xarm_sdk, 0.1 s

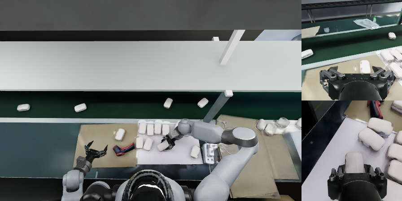R 328 -83 33, -22 45 -87, 90 44 0, 57. L 310 346 197, 81 -19 -55, -25 -97 -3, 102. Camera 35 -13 1306, 47 2 -88, 1 -100 -2
right.set_servo_cartesian([328.0, -83.5, 33.4, 179.8, -30.1, 116.0])
right.set_gripper_position(475)
left.set_servo_cartesian([309.9, 346.2, 196.8, -176.4, -56.4, -17.4])
left.set_gripper_position(850)

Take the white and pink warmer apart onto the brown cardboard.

right.set_servo_cartesian([329.5, -83.2, 35.7, 179.6, -30.2, 116.0])
right.set_gripper_position(135)
